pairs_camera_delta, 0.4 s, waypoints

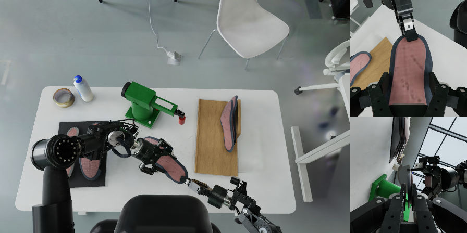R 34 241 1005, -88 -38 29, -25 -16 -95, 11. L -25 186 1023, 67 48 56, -62 78 8, 69. Camera 1179, 2 -40 -92

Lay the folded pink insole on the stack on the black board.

R: position x=+2 y=+0 z=-1 grip=+15 | L: position x=-4 y=-2 z=+1 rotation rx=-0.4 ry=-0.5 rz=-0.8 grip=-16
